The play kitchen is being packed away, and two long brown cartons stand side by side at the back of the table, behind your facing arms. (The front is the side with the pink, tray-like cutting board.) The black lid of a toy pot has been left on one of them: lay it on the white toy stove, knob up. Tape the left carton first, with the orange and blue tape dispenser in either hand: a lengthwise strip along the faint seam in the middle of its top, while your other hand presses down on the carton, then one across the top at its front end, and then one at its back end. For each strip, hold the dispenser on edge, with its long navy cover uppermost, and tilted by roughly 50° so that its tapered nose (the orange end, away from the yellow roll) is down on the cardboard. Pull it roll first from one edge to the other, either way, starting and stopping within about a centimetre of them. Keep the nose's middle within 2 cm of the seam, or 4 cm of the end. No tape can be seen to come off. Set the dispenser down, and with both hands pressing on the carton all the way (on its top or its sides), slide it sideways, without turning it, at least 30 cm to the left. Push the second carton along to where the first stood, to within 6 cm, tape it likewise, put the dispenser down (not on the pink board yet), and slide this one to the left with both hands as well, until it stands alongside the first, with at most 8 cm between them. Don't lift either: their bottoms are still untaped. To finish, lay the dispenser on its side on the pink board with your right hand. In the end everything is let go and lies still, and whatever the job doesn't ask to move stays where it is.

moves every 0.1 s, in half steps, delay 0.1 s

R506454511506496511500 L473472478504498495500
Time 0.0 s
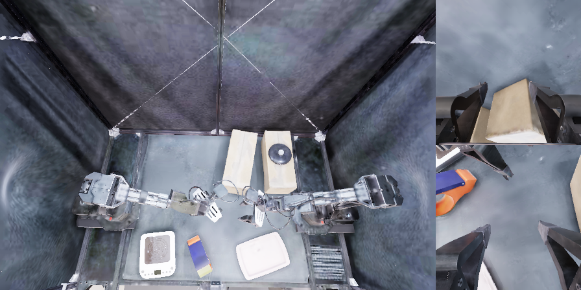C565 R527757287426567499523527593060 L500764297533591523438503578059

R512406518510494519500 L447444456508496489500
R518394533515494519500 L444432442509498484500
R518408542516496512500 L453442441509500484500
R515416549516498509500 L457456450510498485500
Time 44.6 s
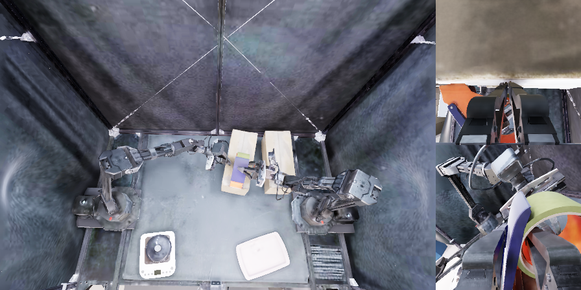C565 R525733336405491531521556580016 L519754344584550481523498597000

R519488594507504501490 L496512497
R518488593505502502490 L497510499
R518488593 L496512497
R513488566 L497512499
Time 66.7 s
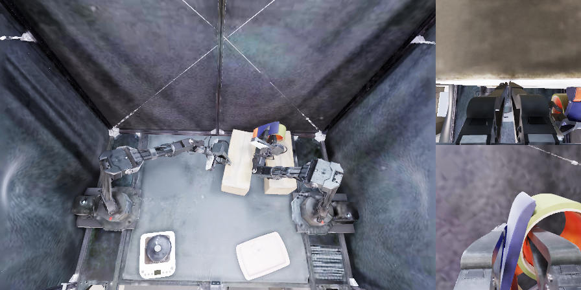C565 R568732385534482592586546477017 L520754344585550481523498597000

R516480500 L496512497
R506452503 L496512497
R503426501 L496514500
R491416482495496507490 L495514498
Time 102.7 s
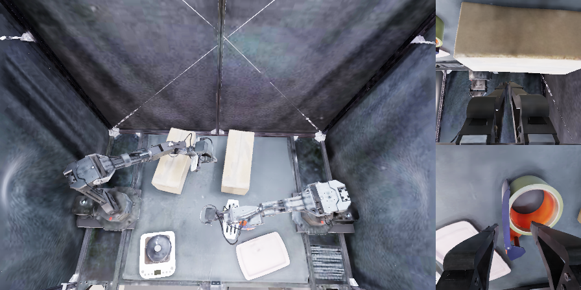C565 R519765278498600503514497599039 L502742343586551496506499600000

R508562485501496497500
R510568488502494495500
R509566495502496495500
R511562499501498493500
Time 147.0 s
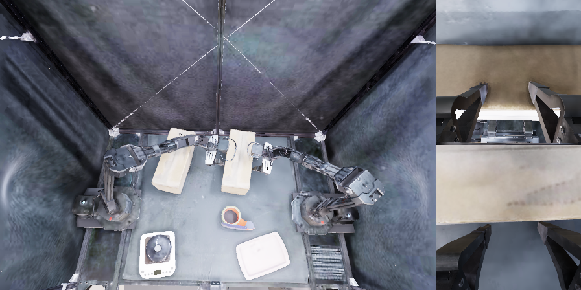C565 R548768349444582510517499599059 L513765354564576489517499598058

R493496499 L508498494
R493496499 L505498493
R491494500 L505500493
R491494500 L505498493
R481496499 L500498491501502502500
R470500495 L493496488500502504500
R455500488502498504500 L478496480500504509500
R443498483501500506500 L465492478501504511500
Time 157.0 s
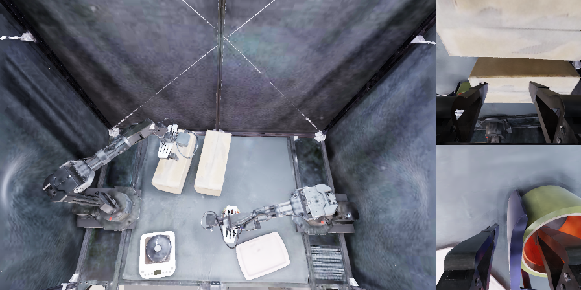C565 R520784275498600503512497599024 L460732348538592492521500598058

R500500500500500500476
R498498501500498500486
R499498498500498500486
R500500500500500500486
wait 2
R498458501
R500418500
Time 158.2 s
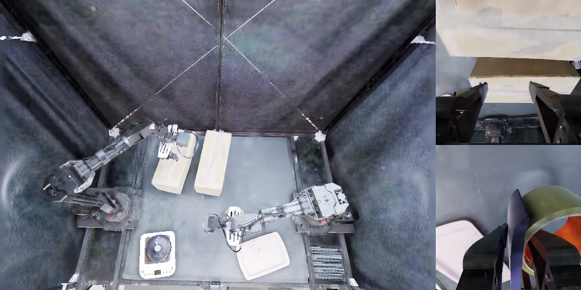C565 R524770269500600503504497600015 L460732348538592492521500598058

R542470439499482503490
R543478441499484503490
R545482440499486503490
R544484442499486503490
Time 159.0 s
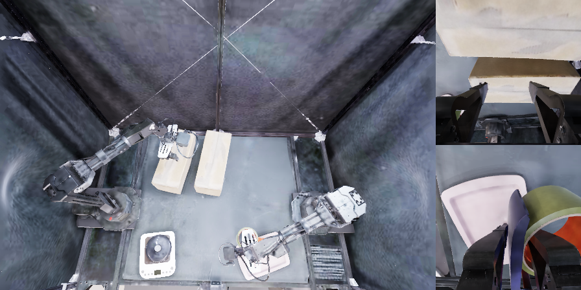C565 R540767247499600503482497598015 L460732348538592492521500598058

R543508441499484503490
R540510444499484503490
R534524453499488503490
R528534463498492501490
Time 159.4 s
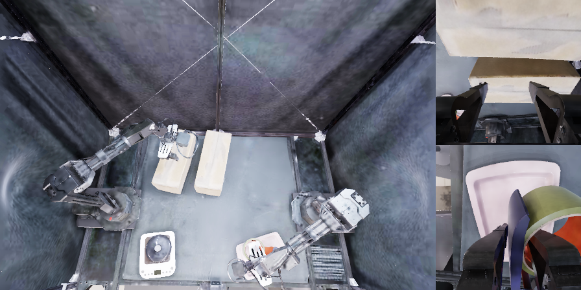C565 R547769237497600503472497596015 L460732348538592492521500598058

R522540473500494500490
R521540480500496500490
R514528488
R506524494
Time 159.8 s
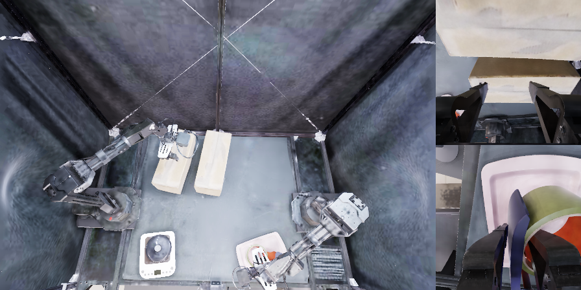C565 R550775233497600502469497595015 L460732348538592492521500598058

R500526500
R501526502
R501522502
R502518504
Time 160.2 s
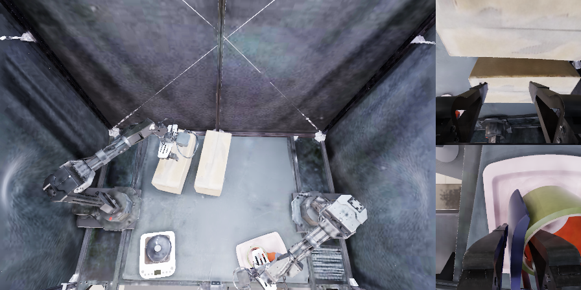C565 R550778233497600502469497595015 L460732348538592492521500598058

R502518504
R501518502
R501520502
R502516504
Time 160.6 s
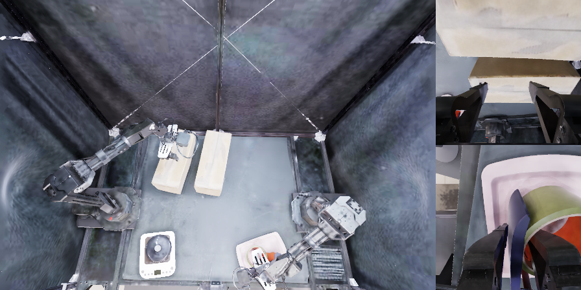C565 R550781233497600502468497595015 L460732348538592492521500598058

R502510504
R504506503
R502504504
R501504502
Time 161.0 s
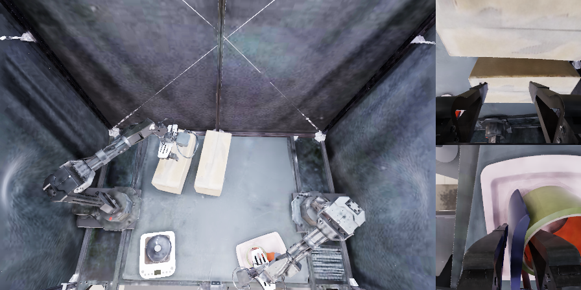C565 R550782233497600502469497595015 L460732348538592492521500598058

R502504504
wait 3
R500504500
R500506500
R500506500
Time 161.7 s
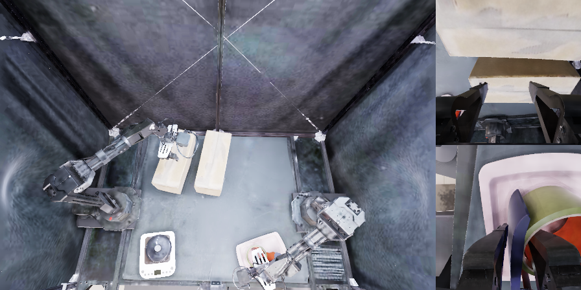C565 R551783233497600502469497595015 L460732348538592492521500598058

hold
R499500503502500499524
R500500500502500499524
R500500500500498500519
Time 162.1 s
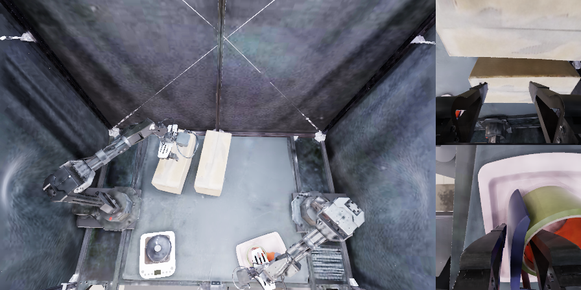C565 R551783233497600503469497595035 L460732348538592492521500598058

hold
hold
hold
hold
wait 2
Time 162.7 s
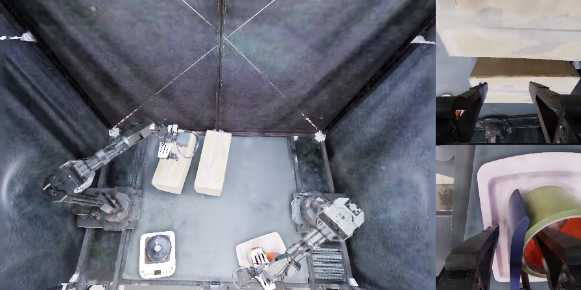C565 R551783233497600502469497595037 L460732348538592492521500598058

R500454500
R499410498
R497372511498500501522
R495362525496500502522
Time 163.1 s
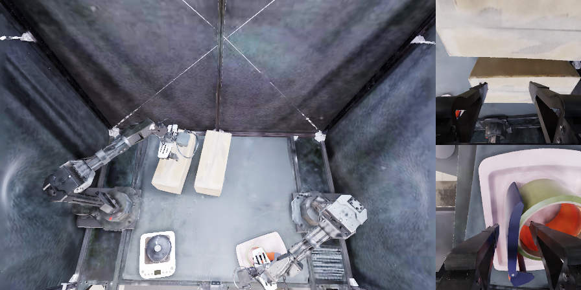C565 R552772234498600504468496595047 L460732348538592492521500598058

R495406521496502502512
R492452511
R495482503
R493486499
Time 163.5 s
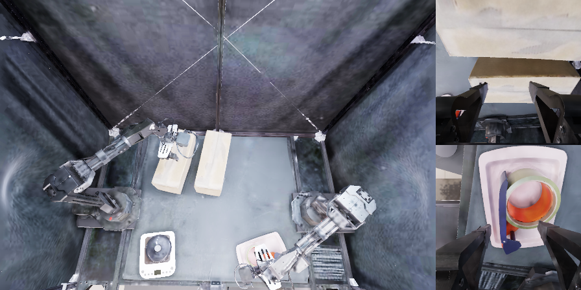C565 R552762237499600503468497595058 L460732348538592492521500598058

R492486498
R495490498
R496496500
hold
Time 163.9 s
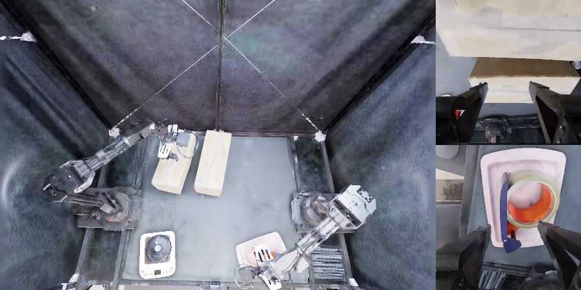C565 R551761237498600502469497595058 L460732348538592492521500598058

hold
hold
hold
hold
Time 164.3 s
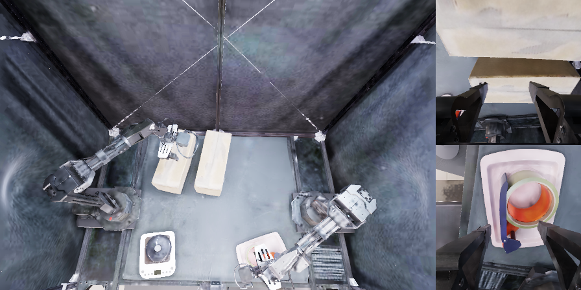C565 R551761237498600502469497595058 L460732348538592492521500598058

hold
hold
hold
hold
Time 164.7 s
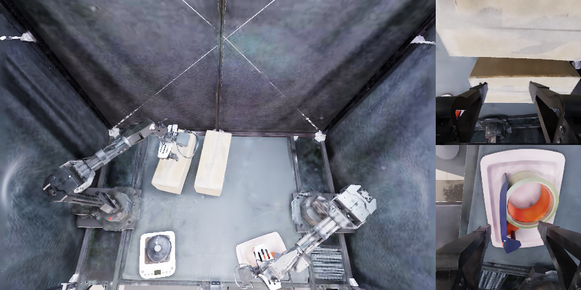C565 R551761237498600502469497595058 L460732348538592492521500598058

hold
hold
hold
hold
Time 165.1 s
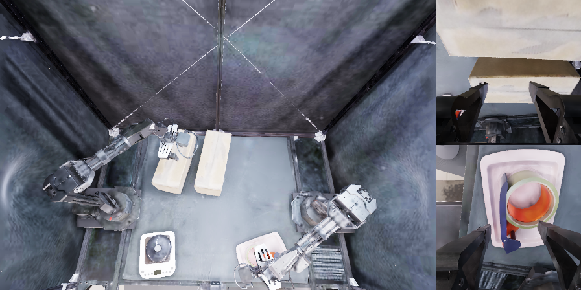C565 R551761237498600502469497595058 L460732348538592492521500598058

done
